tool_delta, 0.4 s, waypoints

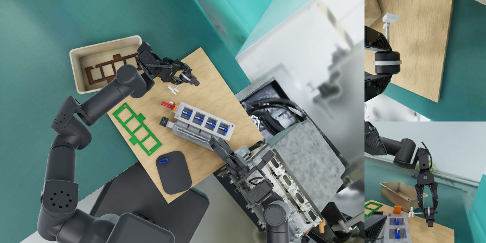R 109 1268 3, -63 23 74, 34 94 0, 100. L 5 1414 253, 49 87 -2, 61 -33 72, 42. Camera 1532, 0 100 5, 100 0 0

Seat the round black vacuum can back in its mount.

R500500500500500500501 L509496470493503534489
